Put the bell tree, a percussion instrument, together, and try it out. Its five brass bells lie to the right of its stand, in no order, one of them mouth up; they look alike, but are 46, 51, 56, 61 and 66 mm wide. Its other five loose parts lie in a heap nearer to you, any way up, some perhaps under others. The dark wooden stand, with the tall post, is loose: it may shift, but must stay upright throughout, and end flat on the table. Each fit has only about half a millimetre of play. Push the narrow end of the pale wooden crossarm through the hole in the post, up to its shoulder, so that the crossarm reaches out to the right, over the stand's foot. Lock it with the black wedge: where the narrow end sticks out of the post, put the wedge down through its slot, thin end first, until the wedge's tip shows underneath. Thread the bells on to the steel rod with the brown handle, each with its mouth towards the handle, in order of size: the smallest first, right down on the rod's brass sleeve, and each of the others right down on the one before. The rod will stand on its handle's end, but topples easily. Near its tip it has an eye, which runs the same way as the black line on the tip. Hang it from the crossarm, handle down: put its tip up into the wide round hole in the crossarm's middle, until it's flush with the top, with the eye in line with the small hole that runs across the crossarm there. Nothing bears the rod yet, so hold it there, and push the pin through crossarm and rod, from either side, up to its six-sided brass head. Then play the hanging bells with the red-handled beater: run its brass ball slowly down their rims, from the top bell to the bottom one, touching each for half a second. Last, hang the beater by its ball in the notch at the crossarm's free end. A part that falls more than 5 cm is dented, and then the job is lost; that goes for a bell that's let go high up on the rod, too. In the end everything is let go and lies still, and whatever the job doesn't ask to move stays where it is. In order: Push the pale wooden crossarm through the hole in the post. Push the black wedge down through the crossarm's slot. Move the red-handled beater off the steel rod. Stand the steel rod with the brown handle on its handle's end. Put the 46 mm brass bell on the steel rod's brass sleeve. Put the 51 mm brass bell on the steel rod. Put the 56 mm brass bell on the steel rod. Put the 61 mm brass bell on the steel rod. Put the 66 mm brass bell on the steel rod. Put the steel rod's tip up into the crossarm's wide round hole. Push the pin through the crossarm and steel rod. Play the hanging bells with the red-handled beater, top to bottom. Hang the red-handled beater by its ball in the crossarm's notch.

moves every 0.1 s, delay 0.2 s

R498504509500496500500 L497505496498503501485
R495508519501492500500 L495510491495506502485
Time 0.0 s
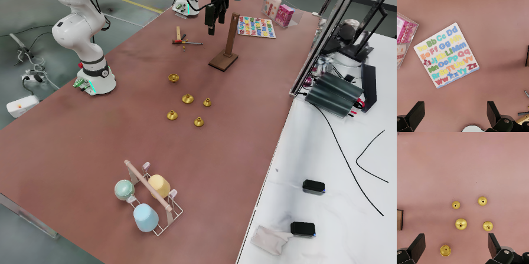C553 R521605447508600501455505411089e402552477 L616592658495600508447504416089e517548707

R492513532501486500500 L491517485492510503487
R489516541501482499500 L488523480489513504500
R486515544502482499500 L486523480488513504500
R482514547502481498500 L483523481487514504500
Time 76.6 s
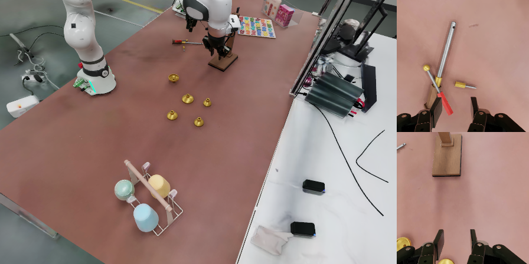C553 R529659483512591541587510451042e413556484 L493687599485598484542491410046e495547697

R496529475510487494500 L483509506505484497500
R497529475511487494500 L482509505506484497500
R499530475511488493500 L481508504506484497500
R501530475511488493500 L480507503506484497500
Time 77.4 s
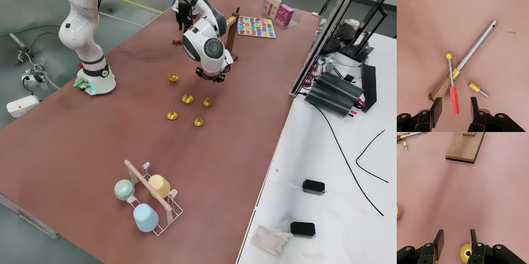C553 R523682466509580559597508475042e426565476 L483692602494600494569499428046e496548693

R506516485508492493500 L495503500502494498500
R506515485507493494500 L495502501502495498500
R506512486506494494500 L496502501502496498500
R507504492505496496500 L497501500
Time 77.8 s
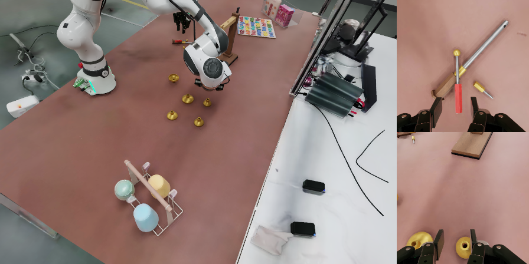C553 R522690461507576565598505483042e432571471 L481693602495600496574501433046e497549691

R507501495504496496500
R507498496504496496500
R507498496504497496500
R506499495504497496500
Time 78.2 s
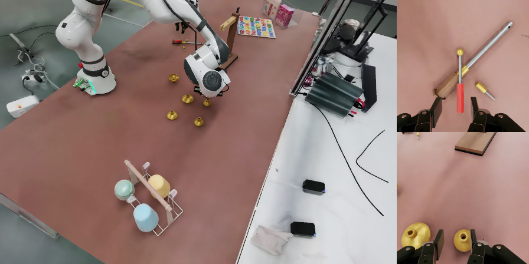C553 R522694458506574567599504487042e435575468 L480693602495600497575502434046e497549691

R506500494504497496500
R506500494504497497500
R506500495503497497500
R507497497503498497500
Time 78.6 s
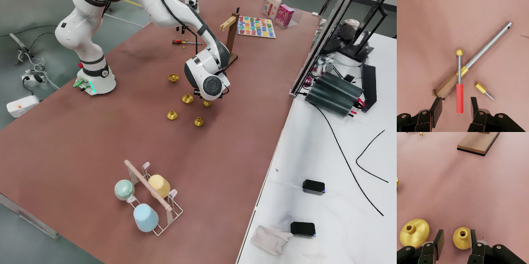C553 R522696457505572569599502490042e436577466 L480693602496600497575501434046e497549690

R507495498502499497500
R506493500502499497500
R506491500502500498500
R506491500502500498500
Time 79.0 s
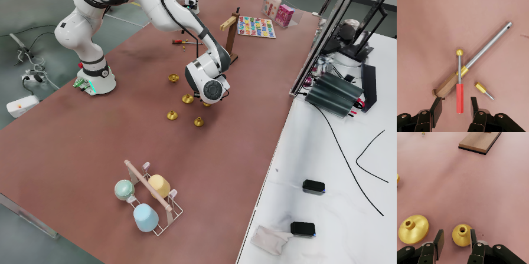C553 R522697456505572570600502491042e437579465 L480693602496600497575501434046e497549690

R506491500502500498500
R505493500
R503495500
R501498500
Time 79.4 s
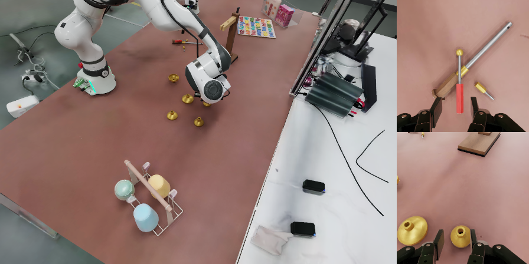C553 R523696456506571570600501491042e437579465 L480693602496600497575501434046e497549690

hold
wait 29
L495504493499500500491
L490507486499500500491
L490513486499500501492
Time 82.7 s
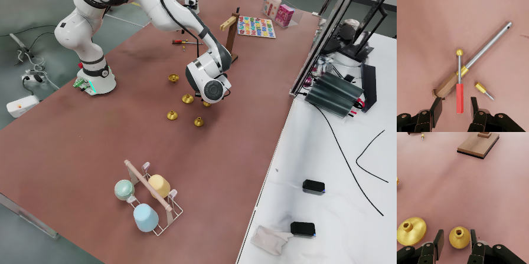C553 R524695456506570571600500491042e437579464 L480693602497600497575501434046e498549690

L490518488
L492522492
L494522494
L495520495e500509482
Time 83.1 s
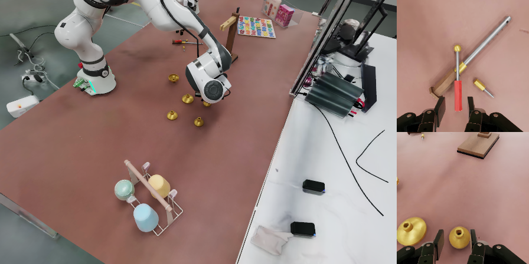C553 R524695456506570571600500491042e437579464 L479696600497600497575500433037e500551686

L495517495e496507485
L495513495
L494511496
L494510496
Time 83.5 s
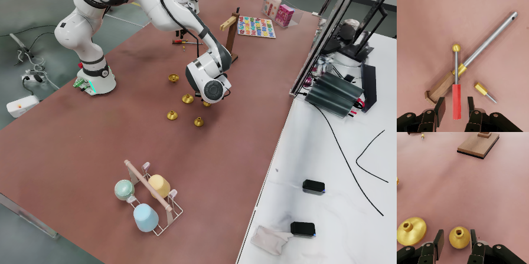C553 R524695456506570571600500491042e437579464 L479702599497600498575501434037e501553681

L496511496
L497509496
L497509495e490504492
L497509495e489504492
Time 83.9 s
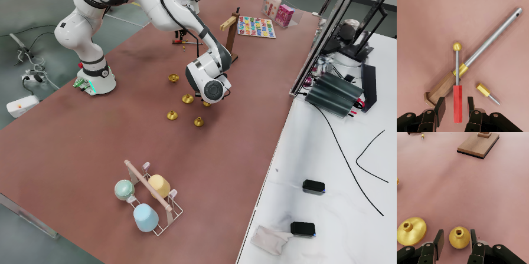C553 R523695456506570571600500491042e437579464 L478704599496600498575501433037e500554679

L495509496
L493508497
L493506497
L495505496499498502500
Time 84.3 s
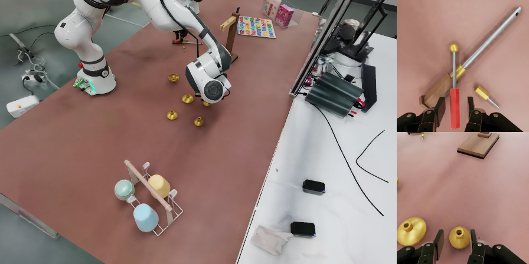C553 R523695456506570571600500491042e437579464 L478707599498600498574500433037e499555677

L496504496499498502500
L495503496e491501498
L495502497499499502463e491501499
L494501497498499502463
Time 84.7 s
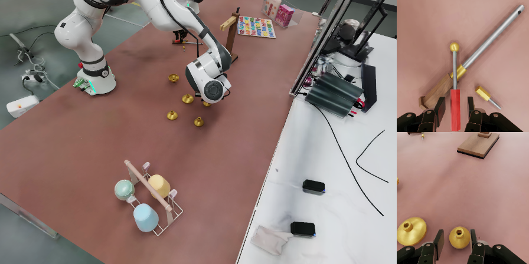C553 R523695456506570571600500491042e437579464 L479708599498600498575500433037e498556676

L494500497498500502464
L495500498498500502482
L497500499499500502486
L498500500499500501486
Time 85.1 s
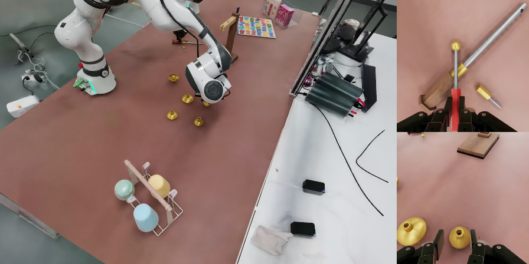C553 R523695456506570571600500491042e437579464 L478708598497600497575500434014e497556676

L499500501499500501486
hold
L500501502
L500501503
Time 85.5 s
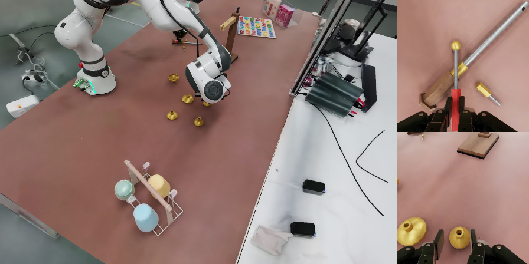C553 R523695456506570571600500491042e437579464 L477708597496600496575500434014e496556676

L500501503
L500500503
L500500503
L500500503
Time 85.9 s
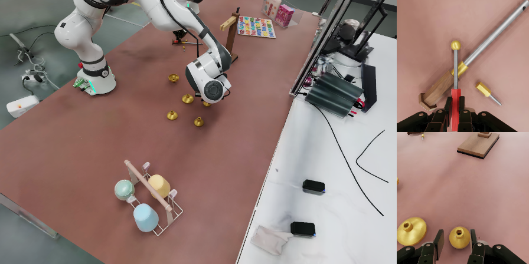C553 R523695456506570571600500491042e437579464 L477708597496600496575500434014e496556676

L500500503
L500500503
L500500503
L500500503
L500500502
L500500502
L500500502
L500500502
L500500502
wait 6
L500495500
L500491500
L498481497501503499490
L496471492501507497490
L492473482501514495490
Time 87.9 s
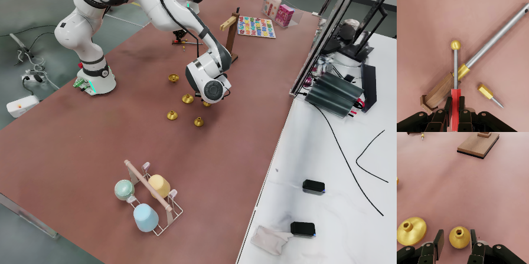C553 R523695456506570571600500491042e437579464 L477708599496600497575501434014e496555677

L489478472501520494490
L487487465501524492490
L486495461501527491490
L485502458501527491490
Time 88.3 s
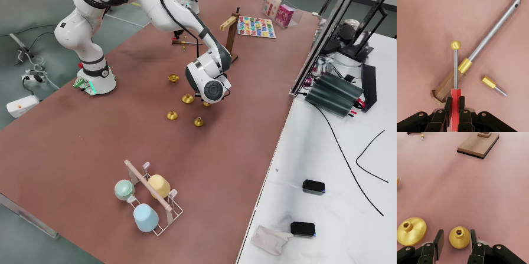C553 R523695456506570571600500491042e437579464 L473702598499600500564501423014e494554679

L484507456502528491490e489522466
L485509455502528491490e489524465
L487510454501528490490
L489509453501528490490
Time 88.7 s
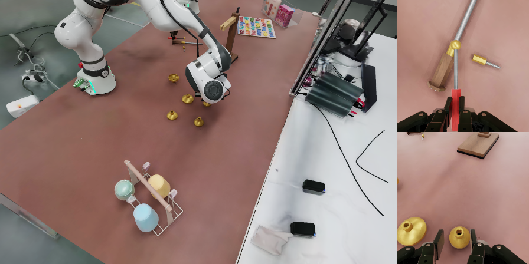C553 R523695456506570571600500491042e437579464 L466701592506600502541500409014e492557675

L490508453501527489490
L491507452501527489490
L491507452501527489490
L493511456500524490490
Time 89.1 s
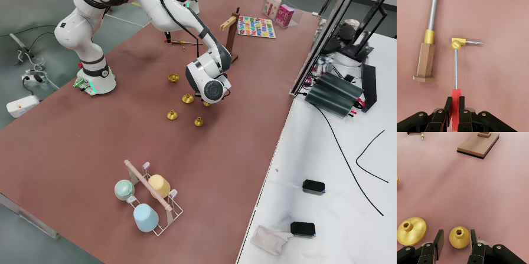C553 R523695456506570571600500491042e437579464 L461703585514599503514501401014e489562668

L495515459499520491490
L500520466498513493490
L505521471498508495490
L508519475498505495490
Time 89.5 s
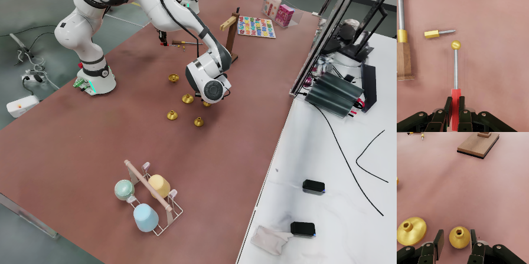C553 R523695456506570571600500491042e437579464 L456706580520598501494502400014e486567663

L509515475497503496490
L508512475496503496490
L507510476496503496490
L506510476495503497490
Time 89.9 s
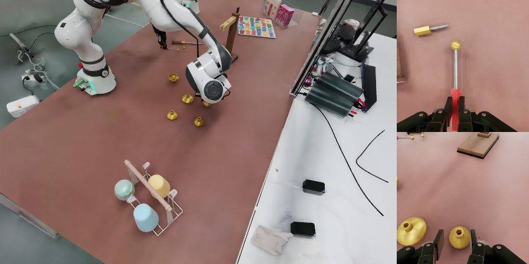C553 R523695456506570571600500491042e437579464 L456711579521598503492504400014e485570660

L506509476495502497490
L506509476495502497490
L506508476495502497490
L506506476495502497490
